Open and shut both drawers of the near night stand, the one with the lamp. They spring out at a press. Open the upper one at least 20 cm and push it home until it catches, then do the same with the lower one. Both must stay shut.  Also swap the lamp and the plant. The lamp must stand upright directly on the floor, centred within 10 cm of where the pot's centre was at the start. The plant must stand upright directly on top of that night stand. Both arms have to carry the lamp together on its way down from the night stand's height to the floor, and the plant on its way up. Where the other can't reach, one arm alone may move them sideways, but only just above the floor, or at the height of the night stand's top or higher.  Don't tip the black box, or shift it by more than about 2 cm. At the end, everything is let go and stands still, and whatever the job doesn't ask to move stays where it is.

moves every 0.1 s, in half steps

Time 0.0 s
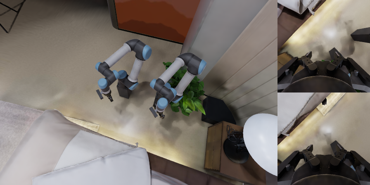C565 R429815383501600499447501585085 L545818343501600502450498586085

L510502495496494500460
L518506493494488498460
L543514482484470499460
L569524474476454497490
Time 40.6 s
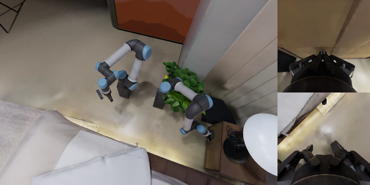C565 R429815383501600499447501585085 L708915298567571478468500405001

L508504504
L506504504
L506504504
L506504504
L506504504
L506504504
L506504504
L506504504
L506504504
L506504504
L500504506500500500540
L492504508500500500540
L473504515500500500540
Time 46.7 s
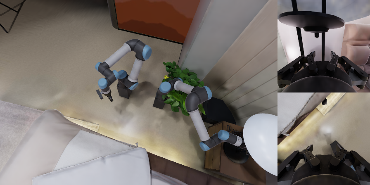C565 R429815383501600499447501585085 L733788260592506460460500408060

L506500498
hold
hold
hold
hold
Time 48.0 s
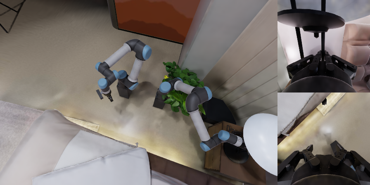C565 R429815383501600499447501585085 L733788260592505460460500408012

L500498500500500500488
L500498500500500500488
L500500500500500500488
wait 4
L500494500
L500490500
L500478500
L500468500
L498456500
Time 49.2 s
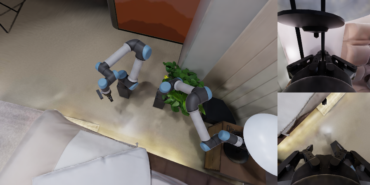C565 R429815383501600499447501585085 L734788260592506460460501408012

L498444502
L498438502
L496432504
L496436506
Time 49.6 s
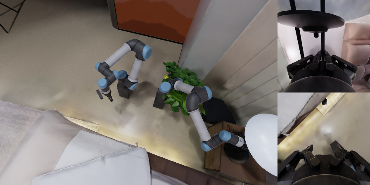C565 R429815383501600499447501585085 L734786259592508461460502408012

L496444506494500496490
L494450506494500496490
L494454506494500496490
L494456506494500496490
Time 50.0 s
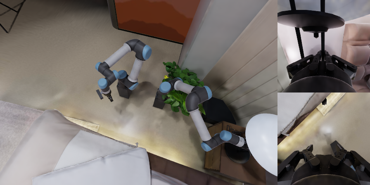C565 R429815383501600499447501585085 L734784259592508461460502408012

L494456508494500496490
L496460506494500496490
L496466506
L496472504
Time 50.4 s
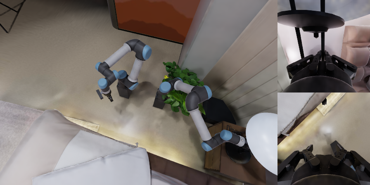C565 R429815383501600499447501585085 L734781259592506460460501408012

L496480504
L498490502
hold
L500504498
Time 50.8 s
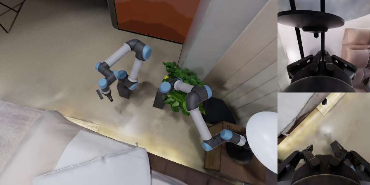C565 R429815383501600499447501585085 L733778260592505460460500408012

L500506496
L500508496
L500508496
L500508498
L502508498
L502508498
L502508498
L502508498
L502506498
L500504500
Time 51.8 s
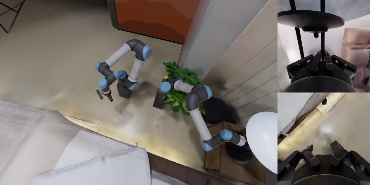C565 R429815383501600499447501585085 L733779260592505460460500408012

L500502500
hold
hold
R500496500500500500475 L492500502500502500490
R498492500498498500475 L484500503500504500490
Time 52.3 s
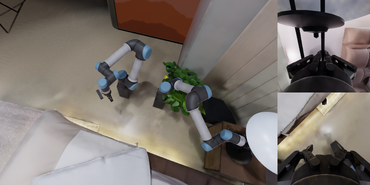C565 R429815383501600499447501585085 L733779260592505460460500408012

R496480498496496502475 L462500508500512500490
R492466498496494504490 L440496511500518500490
R488448497492492506490 L407492519500528500490
R486432495490490507500 L379488524498538500490
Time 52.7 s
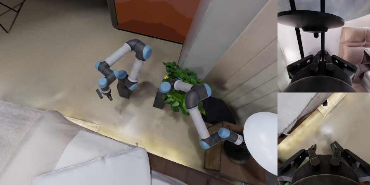C565 R429812382499600497445502583060 L727781260589506454454501411012

R482414493488488509500 L345488532498548500490
R478398493487484511500 L320486537498556500490
R474380491485482513500 L298486541498562498490
R470366492481478515500 L284488543498566498490
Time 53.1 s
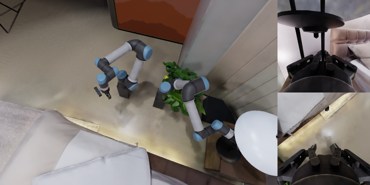C565 R426801381496600492440504580060 L708781263577507436436500423012

R468354492479476515500 L276488546498568498490
R468346492479476515500 L272488548498568498490
R468342492479476515500 L270488550498570500490
R468340492479476517500 L268488552498570500490
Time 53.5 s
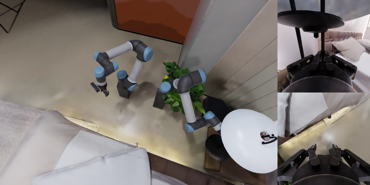C565 R422783380491598483432507573060 L681780268556507417417500444012

R467340490479474517500 L268490554498570500490
R465340490479474517500 L268490554498570498490
R465340490477474517500 L271490556498572498490
R465340490477474517500 L271492558498572498490
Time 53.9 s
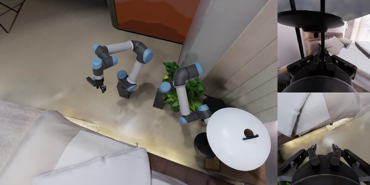C565 R418764379487595473424508565060 L654780273530507405404500470012

R465340490477474517500 L273492562498572498490
R465340490479474517500 L273492566498572500490
R465340490479474517500 L273492568498574500490
R465340490479476517500 L273492570498574500490
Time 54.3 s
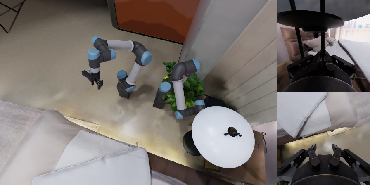C565 R414745378484591463417508555060 L627780280500507400400499500012

R467340490479476517500 L274492574498576500490
R467340490479476517500 L276494576496576498490
R467340490479474517500 L276494580496576498490
R467340490479474515500 L278496582498578500490
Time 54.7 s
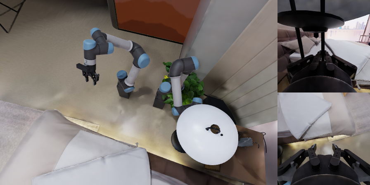C565 R410726376482586453411506546060 L600780288469507405405499531012

R465342490479474515500 L280496586498578500490
R465344490479474515500 L280496588498578500490
R468352492479476515500 L282496589498578500490
R470360492481478515500 L284498591498576500490
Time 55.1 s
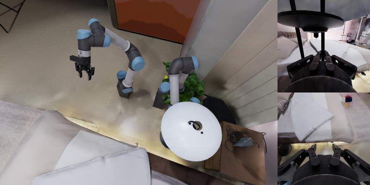C565 R406708375482581444407504536060 L574779297441506420420499559012

R474376493483480513500 L287498593498574500490
R478388493485482513500 L289500593500572500490
R482408495487486511500 L289500593500568500490
R484422495488488509500 L291500593500566500490
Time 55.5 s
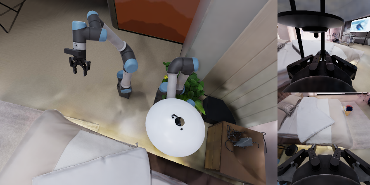C565 R403694374483576437404501528060 L549779307420506441441499581012

R488442497490492507500 L292500591500560500490
R490458499494494504500 L294500591500558500490
R494474498496496502500 L296500591500554500490
R496484500 L296502591500550500490
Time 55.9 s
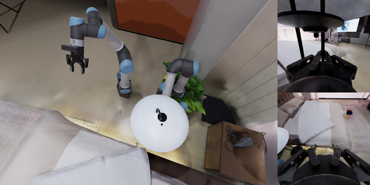C565 R402688374483574435403500525060 L524779317408506462462499592012

R498492500 L298502589500546500490
R498496500 L298502589500542500490
L300502587498538500490
L300500585498536500490
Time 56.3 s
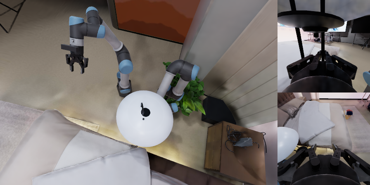C565 R402687374483573434403500525060 L500779328402506479479499598012

L302500582498532500490
L302500582500528500490
L304500580500524500490
L304500580500522500490
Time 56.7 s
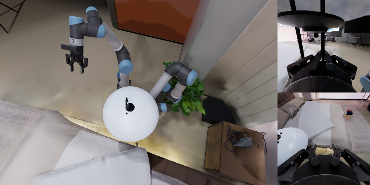C565 R402687374483573434403500525060 L476780337401506491491499600012

L304498580500522500490
L304498580498520502490
L304498580498520502490
L304498580498520502490
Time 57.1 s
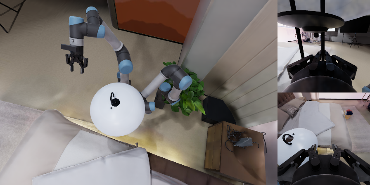C565 R402687374483573434403500525060 L452780346400506500500499600012

L306498580500520502490
L306498580500520502490
L306498580500520500490
L308500580500520500490
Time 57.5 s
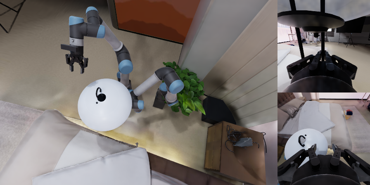C565 R402687374483573434403500525060 L429780355401506508508499600012

L322500573500518500490
L333500569500516500490
L359498557500514500490
L380498550500512502490
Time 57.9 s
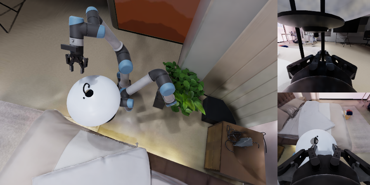C565 R402687374483573434403500525060 L409780364401506515515499599012

L410498537500510502490
L433498528500508502490
L457498518
L475498511
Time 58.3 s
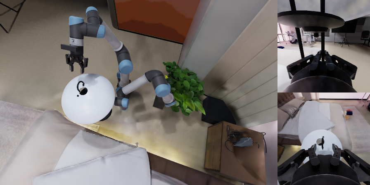C565 R402687374483573434403500525060 L400780367402506519518499598012

L486498507
L494498504
L498498502
hold
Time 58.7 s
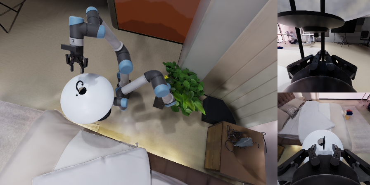C565 R402687374483573434403500525060 L399780368402506519519499598012

hold
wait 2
R499510490
R497522480500502502500
R494544462500506504500
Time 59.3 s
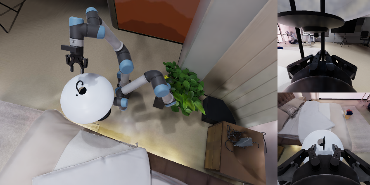C565 R402688373483573434403500525060 L399780368402506519519499598012

R493562446500510504500
R491570440500510504500
R491574436500510504500
R489568442500506502500
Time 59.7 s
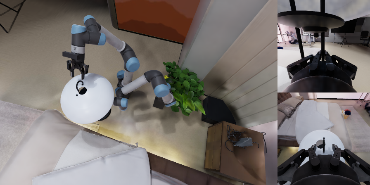C565 R401696367479573435404498529060 L399780368402506519519499598013

R489562448
R490550458
R492540466
R495526476
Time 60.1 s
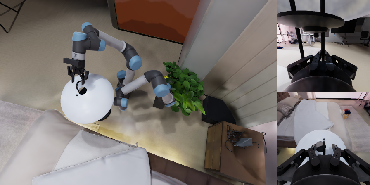C565 R399702361478573435405498530060 L399780368402506519519499598013

R497516484
R498508492
R498504496
hold
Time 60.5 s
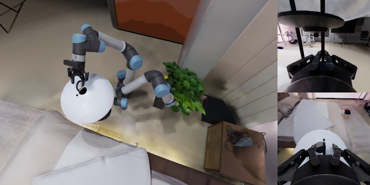C565 R399704360478573435405498530060 L399780368402505519519499598013

R500502500500500500460
R500502500500500500460
R500500500500500500460
hold
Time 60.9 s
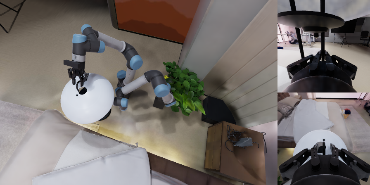C565 R399704360478573435405498530038 L399780368402505519519499598013

R500500500500500500460
R500500500500500500469
R500500500500500500480
R500500500500500500481
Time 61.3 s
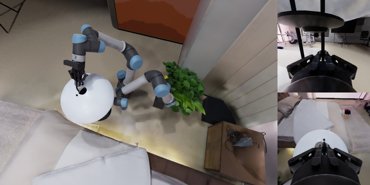C565 R399704360478573435405498530010 L399780368402505519519499598013

R500500500500500500490
R500500500500500500490
R500500500500500500490
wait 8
R500512500 L498512500
R500524502 L498524500
R498560504 L498560500498500498490
R496592506498500498490 L498594500
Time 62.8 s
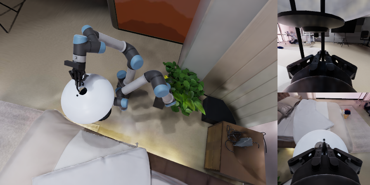C565 R399707360478573435405498530010 L399782368402506519519499598013

R494632508 L500632500496500498490
R495662510496500498490 L500662500
R495682510 L500682502496500498490
R495694510 L500694502
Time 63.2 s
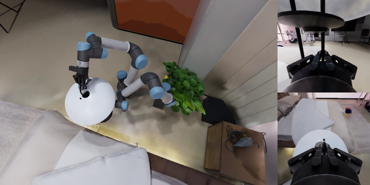C565 R399723361479572434405499530010 L399799368402507519519501598013

R494700508498500498490 L500700502
R496702508 L500702502496500500490
R496702506 L500702502
R498700506 L502700502
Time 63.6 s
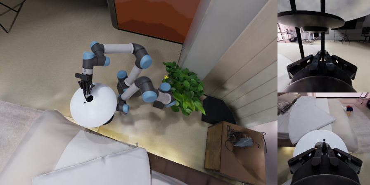C565 R398747362479571433404499529010 L399823367402507519519502598013

R498700504 L502700502
R498700504 L502698504
R498698502 L502698504
R498698502 L500698504
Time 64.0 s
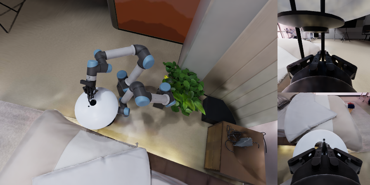C565 R398770362479571433404500529010 L399846367402507519519502598013

R498698502 L500698502
R498698502 L500696502
R498688504 L502688504
R500680504 L502680504
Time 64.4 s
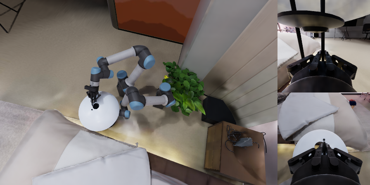C565 R398793362479571433404499529010 L399869367402507519519502598013

R500642504 L502642504
R500608504 L502606504
R500574502 L502574504
R498552502 L502552504
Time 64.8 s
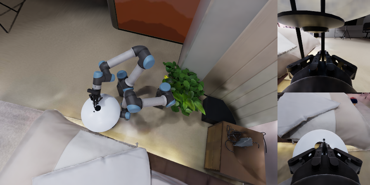C565 R398807362479571433404499529010 L399882367402507519519502598013

R498536502 L502536504
R498526502 L500526504
R498518502 L500518504
R498512502 L500512504
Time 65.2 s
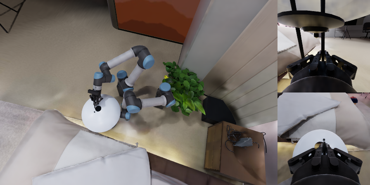C565 R398809362479571433404499529010 L399885367402507519519502598013

R498510502 L500510504
R498508502 L500508504
R498508502 L500506504
R498506502 L500506504
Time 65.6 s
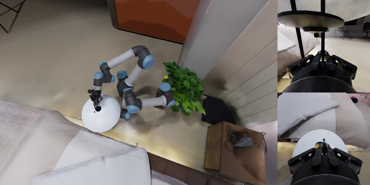C565 R398810362479571433404499529010 L399886367402507519519502598013

R498506502 L500506504
R498504502 L500504504
R498504502 L500504502
R498504502 L500504502
R498504502 L500504502
R498504502 L500504504
R498504502 L500504504
R498504502 L500504504
R500504502 L500504502
R500504502 L500504502
R500504502500502498539 L502504502500500500540
R500504502500502498539 L502504502500500500540
R500494504500502498539 L514506501500500498540
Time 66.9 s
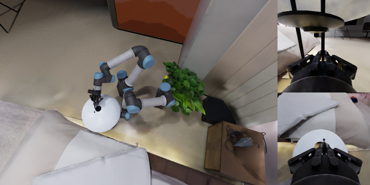C565 R398810362479571433405500530016 L399886367402507519519502598017

R502484508500500500539 L524506499500500496540
R503452514500500500528 L562520491501500488533
R505422518500500500513 L597536483501500480518
R509396520 L621572478498502462500
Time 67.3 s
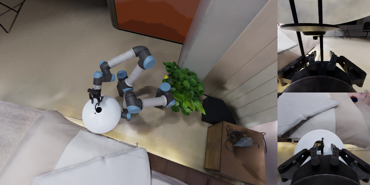C565 R398807363479572434405500530050 L405885366402509518519502598053

R513378521 L633602473495504446500
R533380512504494502500 L633632471490508430500
R552386505506490502500 L631652471486510419500
R578410490512486501500 L648652466483510411500
